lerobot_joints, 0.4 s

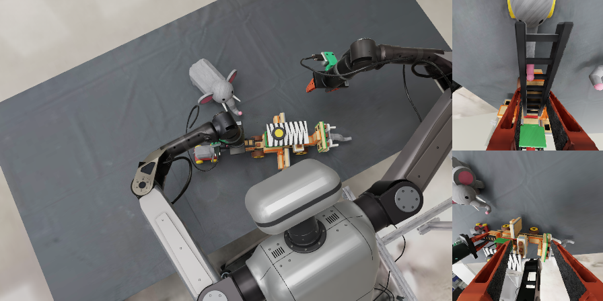R joints 50 110 -52 7 -80 83, 366 -318 250, 12 22 -97, -40 -88 -25, 62. L joints -28 171 -79 8 77 -158, 362 -42 106, -11 -21 -97, 91 -41 -1, 31. Camera 151 139 1281, 18 -10 -98, -49 -87 0
{"right_j1.pos": 50.1, "right_j2.pos": 110.2, "right_j3.pos": -51.9, "right_j4.pos": 6.8, "right_j5.pos": -79.7, "right_j6.pos": 83.2, "right_grip.pos": 62, "left_j1.pos": -28.4, "left_j2.pos": 171.4, "left_j3.pos": -78.9, "left_j4.pos": 8.2, "left_j5.pos": 77.5, "left_j6.pos": -158.0, "left_grip.pos": 32}

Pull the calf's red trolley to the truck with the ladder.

{"right_j1.pos": 50.1, "right_j2.pos": 110.2, "right_j3.pos": -51.9, "right_j4.pos": 6.8, "right_j5.pos": -79.7, "right_j6.pos": 83.2, "right_grip.pos": 63, "left_j1.pos": -28.1, "left_j2.pos": 171.7, "left_j3.pos": -78.9, "left_j4.pos": 8.3, "left_j5.pos": 78.6, "left_j6.pos": -158.9, "left_grip.pos": 26}
